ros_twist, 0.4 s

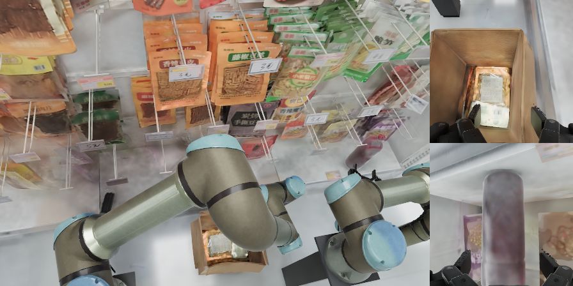R 391 -780 286, 85 -49 -18, 50 87 0, 87. L 243 -140 344, 1 38 -93, 100 -4 0, 66. Camera -59 163 1561, 47 -17 -87, -19 -98 9

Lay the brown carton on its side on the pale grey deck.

right_twist: {linear: {x: 0.000, y: 0.000, z: 0.000}, angular: {x: 0.00, y: 0.00, z: 0.00}}
right_gripper: {position: 0.088}
left_twist: {linear: {x: 0.063, y: 0.110, z: 0.015}, angular: {x: 0.24, y: -0.01, z: 0.01}}
left_gripper: {position: 0.065}
